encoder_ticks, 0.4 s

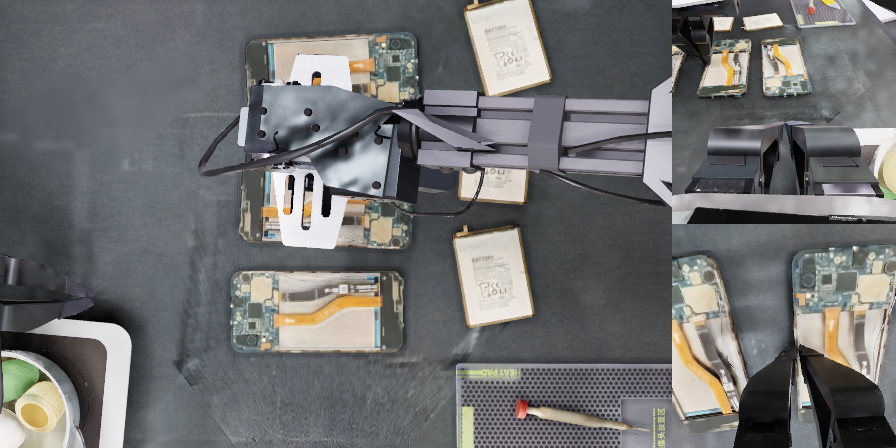R joints -6 38 -13 1 75 180, 43 2 14, -2 -17 -98, -100 8 1, 1. L joints -30 -20 83 -36 -37 20, -68 204 82, -9 -86 -49, -99 11 -1, 0. Camera -26 -17 865, 2 2 -100, 0 -100 -2
1983,2484,1902,2055,2900,4092,1,1705,1822,2988,1634,1632,2275,0

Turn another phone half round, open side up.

1982,2487,1897,2053,2907,4092,9,1705,1822,2988,1634,1632,2275,0
